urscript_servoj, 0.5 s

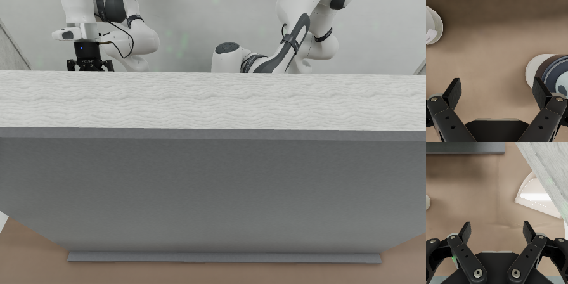R joints 9 -59 -16 -158 -16 128 6, 374 -447 273, 47 0 -88, 0 -100 0, 87. L joints -15 9 -33 -115 21 134 -49, 491 3 135, 27 -2 -96, -12 -99 -1, 88. Camera 1055 -30 879, -60 0 -80, -1 100 1
servoj([0.1638, -1.0381, -0.2785, -2.7638, -0.2793, 2.2310, 0.1078]) # right
rq_move(3) # right
servoj([-0.2609, 0.1504, -0.5688, -2.0132, 0.3602, 2.3471, -0.8511]) # left
rq_move(0) # left

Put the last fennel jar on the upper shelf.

rq_move(0) # right
servoj([-0.2738, 0.0152, -0.4832, -2.2561, 1.0720, 2.4850, -1.7309]) # left
